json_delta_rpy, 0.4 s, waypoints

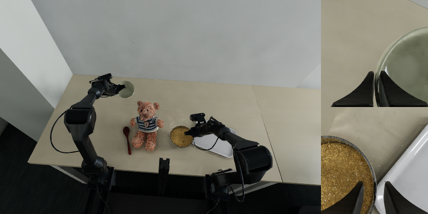R 254 -181 79, 30 27 -92, 33 -93 -16, 24. L 464 305 144, 53 -7 -84, 26 -94 24, 5. Camera -195 -11 961, 57 3 -82, 7 -100 1

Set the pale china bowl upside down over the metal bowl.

{"right": {"position": {"x": -19.2, "y": -16.4, "z": 74.3}, "rotation": {"roll": -1.0, "pitch": 1.3, "yaw": 1.4}}, "left": {"position": {"x": -15.4, "y": -49.1, "z": 58.4}, "rotation": {"roll": 12.2, "pitch": -20.2, "yaw": -13.9}, "grip": 0.00}}
